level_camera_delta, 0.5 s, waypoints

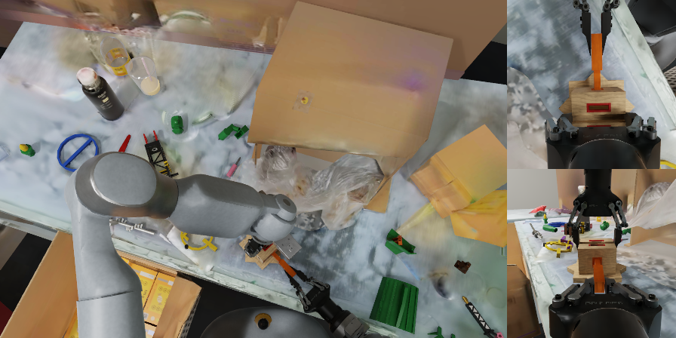R 97 1118 113, -66 25 71, 73 1 68, 16. L 28 1110 188, -2 100 -1, -74 -2 -67, 77. Camera 1158, 0 94 34, 100 0 0

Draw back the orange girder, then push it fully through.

R516501484500500500484 L499500502500500500458
